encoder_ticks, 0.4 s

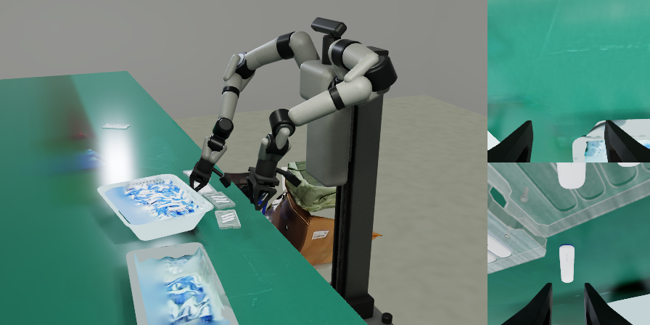R joints -59 46 -92 -101 -58 10 -53, 431 -159 29, 40 -17 -90, 40 92 1, 21. L joints -70 78 -80 -112 -73 -44 -26, 357 294 160, 26 -1 -97, 7 100 1, 47. Camera 885 1717 839, -31 -89 -34, -95 33 0
1373,2574,998,900,1393,2166,1448,21,1250,2939,1134,777,1216,1550,1757,47

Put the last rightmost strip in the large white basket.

1387,2565,1000,923,1387,2165,1463,21,1249,2942,1134,778,1216,1550,1757,48
